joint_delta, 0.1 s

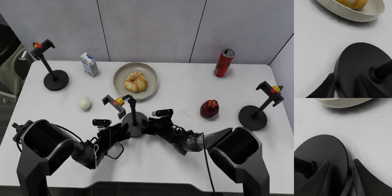R joints 39 124 -50 -7 -34 34, 363 13 24, 60 59 -54, 40 -81 -43, 22. L joints -32 116 -26 -7 -55 -28, 337 115 22, 76 -37 -53, -15 -90 42, 25. Camera -9 -4 846, 51 2 -86, 4 -100 -1

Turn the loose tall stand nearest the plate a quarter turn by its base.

R617495529773473379499 L593506466744541472499
